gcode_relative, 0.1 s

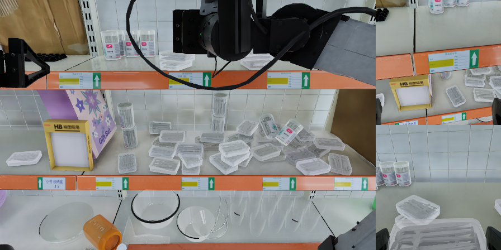R 262 -62 398, 99 10 -5, 10 -99 -2, 84. L 174 263 350, 93 -16 -33, -17 -99 0, 98. Camera -215 -20 438, 89 -2 -46, -2 -100 0

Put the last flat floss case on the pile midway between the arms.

T1 G91 G1 X26.1 Y6.9 Z0.6 A-0.2 B0.7 C2.5 S72.7
T2 G91 G1 X0.0 Y0.0 Z0.0 A0.0 B0.0 C0.0 S98.2
